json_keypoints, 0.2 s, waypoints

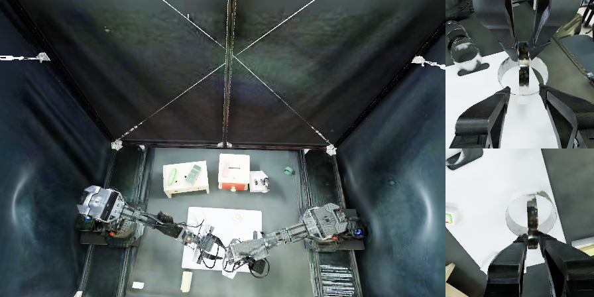R -138 -37 154, 1 -1 -100, -93 36 -1, 12. L -123 1 126, -32 -83 -45, -94 35 1, 32. Camera -210 16 1240, 46 -1 -89, 2 -100 2
{"right": {"points": [-138.6, -36.3, 273.9, -123.2, -42.8, 154.1, -152.6, -31.3, 153.8]}, "left": {"points": [-85.0, 101.6, 179.4, -147.8, 10.7, 125.9, -99.1, -7.7, 125.3]}}

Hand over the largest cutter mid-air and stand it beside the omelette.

{"right": {"points": [-138.7, -36.2, 273.9, -128.6, -40.7, 154.0, -147.2, -33.4, 153.8]}, "left": {"points": [-85.9, 96.8, 184.8, -149.0, 5.0, 133.1, -100.1, -13.6, 132.7]}}
